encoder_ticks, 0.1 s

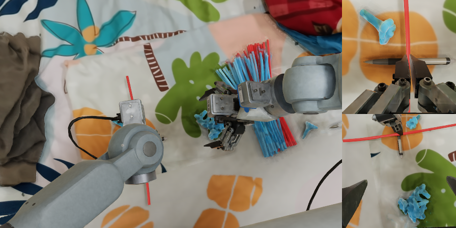R joints 0 44 -92 94 46 -5 -10, 326 -66 120, 8 58 -81, 99 -14 0, 100. L joints 42 -62 42 -86 -92 24 -58, 341 75 21, 24 -2 -97, -6 -100 0, 4. Camera 117 52 1203, 22 -5 -97, -22 -97 0
2052,2546,1000,3118,2571,1989,1940,100,2525,1343,2525,1071,1004,2321,1390,4

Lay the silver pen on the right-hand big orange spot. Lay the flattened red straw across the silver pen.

2052,2546,1000,3118,2571,1989,1940,101,2523,1341,2524,1073,997,2326,1389,21
